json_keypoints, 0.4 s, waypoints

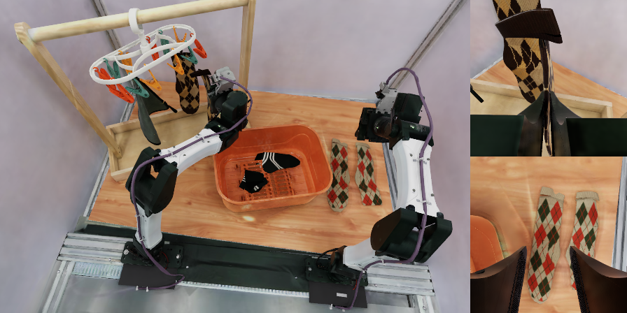R 408 -367 231, 70 0 -72, 0 -100 0, 50. L 495 159 275, 82 57 -1, 57 -82 -3, 5. Camera -118 36 944, 49 2 -87, 8 -100 2
{"right": {"points": [324.9, -367.5, 317.5, 408.2, -332.1, 231.4, 408.5, -402.0, 231.3]}, "left": {"points": [397.0, 90.7, 277.1, 502.5, 149.2, 275.0, 488.3, 169.6, 275.7]}}

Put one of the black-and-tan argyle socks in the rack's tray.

{"right": {"points": [325.0, -367.4, 317.4, 408.3, -331.4, 231.3, 408.6, -402.6, 231.2]}, "left": {"points": [374.4, 158.9, 192.2, 478.8, 216.3, 174.6, 467.6, 231.1, 167.2]}}
